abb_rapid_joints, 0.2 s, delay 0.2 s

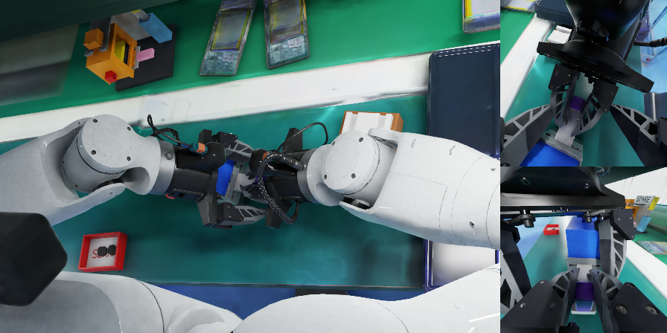R joints -46 -46 1 -105 41 1 13, 296 103 50, 11 91 -41, 99 -11 1, 18. L joints 53 -22 -22 -128 -38 46 -22, 283 80 59, 14 -50 -86, -96 -27 0, 78. Camera 19 -339 817, 32 48 -82, 17 -88 -45
T_ROB_R: MoveAbsJ [-46.0,-46.2,0.5,-105.3,41.3,1.4,12.7], vmax, fine, tool0;
T_ROB_R: g_MoveTo 18.2;
T_ROB_L: MoveAbsJ [52.7,-21.5,-21.9,-128.0,-38.2,45.5,-22.0], vmax, fine, tool0;
T_ROB_L: g_MoveTo 77.8;

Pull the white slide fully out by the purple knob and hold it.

T_ROB_R: g_MoveTo 0.0;
T_ROB_L: MoveAbsJ [52.5,-22.6,-21.3,-127.3,-37.5,46.4,-22.0], vmax, fine, tool0;
T_ROB_L: g_MoveTo 78.8;
